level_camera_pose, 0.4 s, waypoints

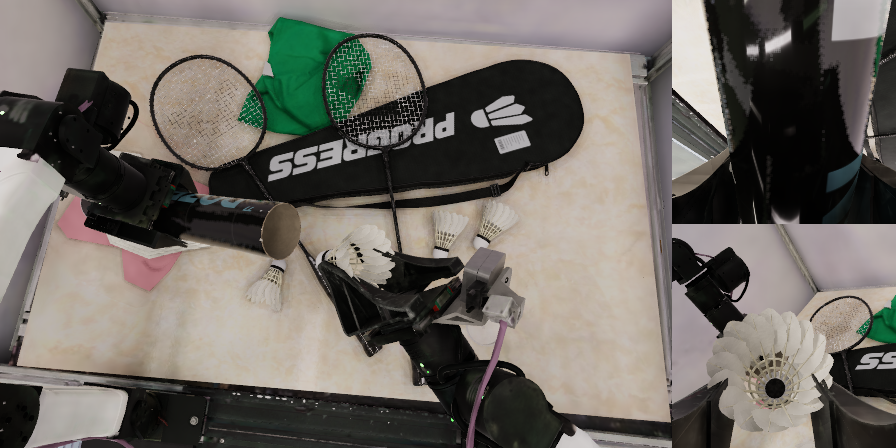R 11 458 83, -56 -21 80, 63 52 57, 47. L -225 598 166, 13 99 -4, 28 0 96, 62. Camera 776, -1 97 26, 100 1 0
R503614271444479580563552557047 L444649291513599496528500596062

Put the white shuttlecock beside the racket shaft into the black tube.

R500610272457467584559561554043 L444649291513599496528500596020
